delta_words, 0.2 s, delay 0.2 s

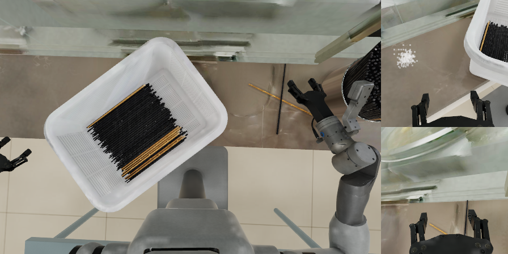R 328 672 157, -27 44 86, 94 31 14, 72. L -549 670 -38, 40 59 70, 88 -4 -47, 72. Camera 837, -2 100 3, 100 2 0

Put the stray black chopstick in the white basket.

R left 23 down 50 away 4 tipnear 12 cw 3 tipright 3
